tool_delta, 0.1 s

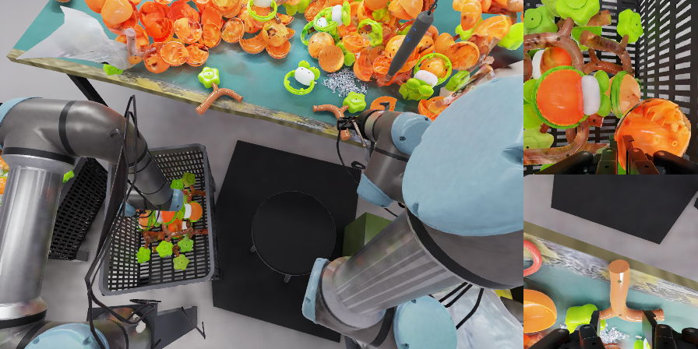R 280 675 468, -7 77 63, -99 0 -11, 48. L -469 1157 378, -19 98 -5, -97 -19 -15, 9. Camera 1490, 3 92 40, 100 -3 0

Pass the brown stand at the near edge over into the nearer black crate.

R504503514500499500501 L500497523500500500491
